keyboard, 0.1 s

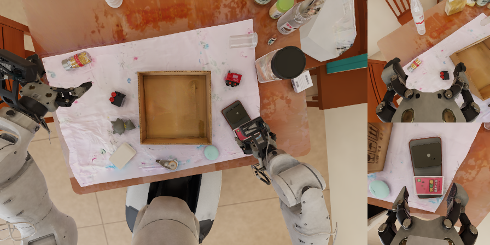R 235 662 -120, -21 90 39, 88 1 47, 99. L -301 492 72, 33 58 75, 90 3 -43, 120. Camera 706, 0 99 -13, 100 0 0

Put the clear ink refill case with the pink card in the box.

R> a1 f8 x1
